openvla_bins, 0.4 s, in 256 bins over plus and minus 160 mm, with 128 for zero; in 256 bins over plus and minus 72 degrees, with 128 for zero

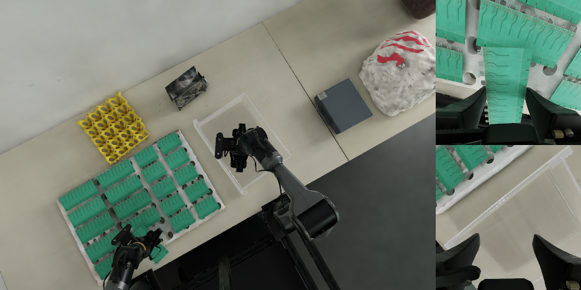R 63 21 978, -16 16 97, 8 -98 18, 82. L -250 357 987, 2 19 98, 70 -70 12, 59. Camera 1111, 0 -15 -99

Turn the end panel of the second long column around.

128 128 128 128 128 128 213 129 127 129 127 134 186 125
